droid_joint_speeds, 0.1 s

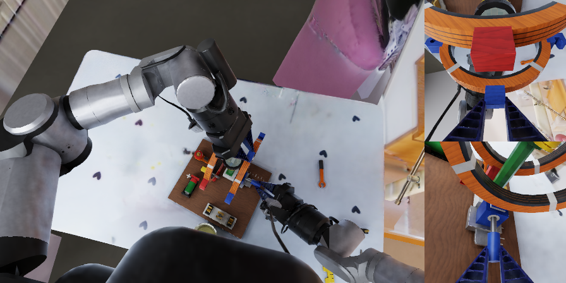R joints -41 -59 88 -87 125 23 53, 363 -110 49, 47 76 -44, 84 -23 50, 15. L joints -78 40 -56 -84 100 74 -41, 378 -50 264, -13 -48 -87, 96 -27 1, 24. Camera 140 -12 915, 36 8 -93, 23 -97 0

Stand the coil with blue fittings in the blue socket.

[0.00, 0.01, 0.01, 0.01, 0.01, 0.02, 0.01, 1.00, 0.00, 0.00, 0.00, 0.00, 0.00, 0.00, 0.00, 1.00]
